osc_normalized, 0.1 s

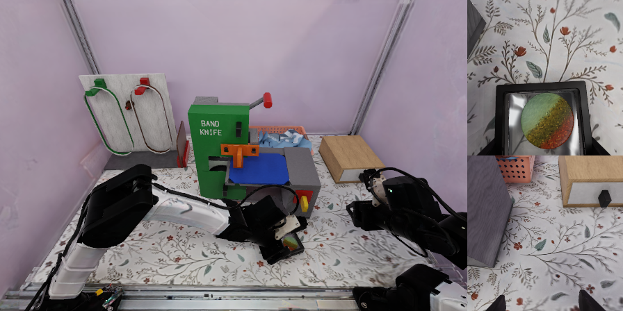R 213 -344 131, 76 7 -64, 9 -100 0, 61. L 165 -134 16, 15 -62 -77, -97 -24 0, 70. Camera -174 6 647, 77 1 -64, 0 -100 -1

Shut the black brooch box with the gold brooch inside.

[0.000, 0.000, 0.000, 0.000, 0.000, 0.000, -0.28, 0.002, 0.001, -0.002, 0.000, 0.000, 0.000, -0.32]
